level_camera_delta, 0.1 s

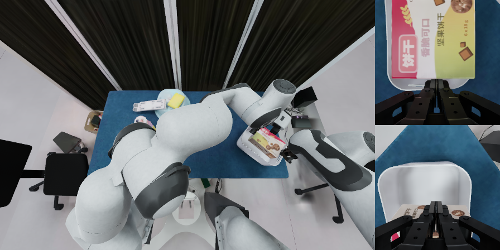R 479 691 115, -10 99 9, -67 0 -74, 1. L 352 677 230, 15 98 -11, -66 2 -75, 1. Camera 858, 0 93 36, 100 0 0

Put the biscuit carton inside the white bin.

R508494516504496504499 L523509499497498500499
